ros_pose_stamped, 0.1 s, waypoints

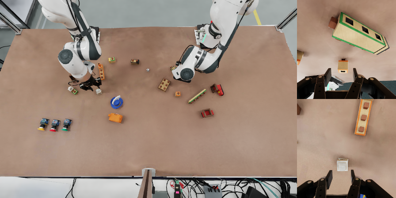R 442 -364 74, 1 0 -100, -40 92 -1, 46. L 237 286 61, -67 20 -71, -29 -96 0, 54. Camera 826 28 928, -33 -2 -94, 0 100 -2
right_pose: {position: {x: 0.4422, y: -0.3643, z: 0.0745}, orientation: {x: -0.202, y: 0.979, z: -0.003, w: 0.006}}
right_gripper: {position: 0.0460}
left_pose: {position: {x: 0.2365, y: 0.2855, z: 0.0610}, orientation: {x: -0.914, y: 0.137, z: 0.377, w: 0.054}}
left_gripper: {position: 0.0537}

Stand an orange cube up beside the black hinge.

right_pose: {position: {x: 0.4415, y: -0.3646, z: 0.0742}, orientation: {x: -0.200, y: 0.980, z: -0.002, w: 0.005}}
right_gripper: {position: 0.0456}
left_pose: {position: {x: 0.2168, y: 0.2929, z: 0.0408}, orientation: {x: -0.914, y: 0.137, z: 0.378, w: 0.057}}
left_gripper: {position: 0.0532}
